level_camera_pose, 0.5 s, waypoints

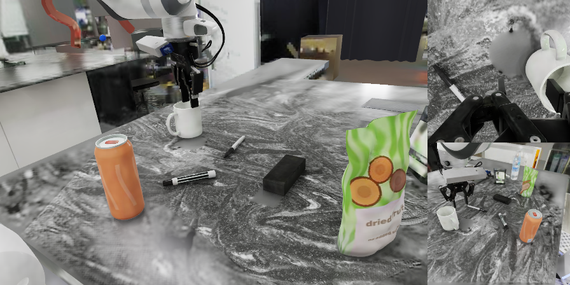R -84 240 786, -1 100 4, -51 -4 86, 51. Camera 365, -3 43 90, 100 8 0
R479560446499600504449496586051

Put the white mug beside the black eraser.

R478560454500600500451500587044
